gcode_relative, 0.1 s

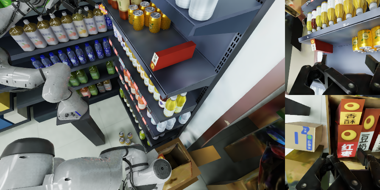R 422 -307 -408, -4 -1 -100, 95 30 -5, 52. L 287 423 158, 77 -37 -52, 43 90 -1, 88. Camera 353 -344 545, 13 52 -85, 97 -24 0

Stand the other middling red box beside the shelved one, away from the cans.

T1 G91 G1 X0.0 Y-0.2 Z-3.0 A0.0 B0.0 C0.0 S51.8
